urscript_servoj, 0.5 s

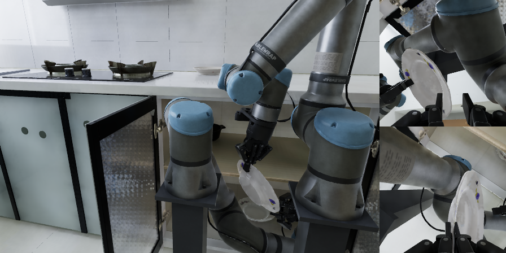R joints 6 -87 -143 -209 -88 240, 123 20 502, 4 20 -98, 58 -80 -14, 4. L joints 23 67 -44 181 103 -243, 196 -94 306, -56 74 38, -50 6 -86, 31. Camera -577 49 863, 93 21 -31, 23 -97 0
servoj([0.1095, -1.5145, -2.4914, -3.6507, -1.5399, 4.1959]) # right
rq_move(242) # right
servoj([0.4086, 1.1698, -0.7677, 3.1612, 1.8047, -4.2453]) # left
rq_move(164) # left

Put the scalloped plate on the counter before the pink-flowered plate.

servoj([0.1744, -1.2143, -2.2785, -4.0110, -1.5735, 4.3622]) # right
rq_move(255) # right
rq_move(165) # left
